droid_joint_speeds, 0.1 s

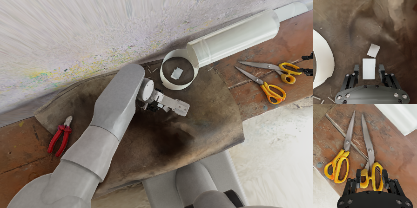R joints -13 62 -6 -65 16 0 56, 319 -505 124, 34 38 -86, 75 -67 0, 41. L joints -51 7 97 -42 7 -9 -57, 373 27 25, -19 -21 -96, -74 68 -1, 39. Camera 318 56 767, 7 -3 -100, -34 -94 0

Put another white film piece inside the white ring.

[0.00, 0.00, 0.00, 0.00, 0.00, 0.00, 0.00, 0.40, 0.04, -0.07, 0.01, 0.14, 0.02, -0.06, 0.05, 0.42]
